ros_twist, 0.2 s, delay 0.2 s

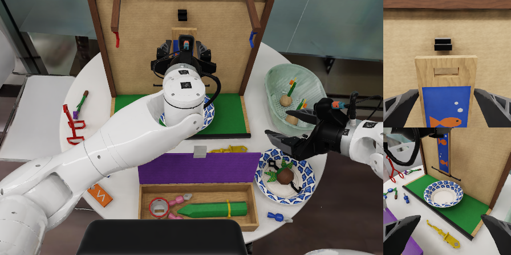R 388 -266 252, 67 57 -47, 65 -76 0, 69. L 603 -51 294, 98 -3 -18, -3 -100 1, 60. Camera 3 -3 847, 53 -8 -84, -6 -100 6

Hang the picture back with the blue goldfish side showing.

right_twist: {linear: {x: 0.000, y: 0.000, z: 0.000}, angular: {x: 0.00, y: 0.00, z: 0.00}}
right_gripper: {position: 0.070}
left_twist: {linear: {x: 0.004, y: 0.002, z: -0.001}, angular: {x: 0.00, y: 0.00, z: 0.00}}
left_gripper: {position: 0.018}
